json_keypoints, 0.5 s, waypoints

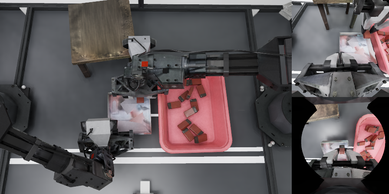R 49 13 97, 2 1 -100, 4 -100 -1, 22. L -31 110 53, 75 4 -66, 5 -100 0, 2. Camera -172 0 795, 29 -1 -96, 0 -100 1
{"right": {"points": [46.5, 11.9, 217.0, 48.2, 33.7, 97.1, 49.8, -8.4, 96.9]}, "left": {"points": [-120.7, 105.7, 132.7, -30.3, 99.1, 53.4, -31.4, 120.7, 53.3]}}

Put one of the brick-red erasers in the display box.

{"right": {"points": [37.2, 10.8, 177.0, 38.1, 24.2, 56.7, 39.9, -6.8, 57.3]}, "left": {"points": [-120.6, 105.9, 132.8, -30.3, 100.0, 53.4, -31.3, 120.0, 53.3]}}
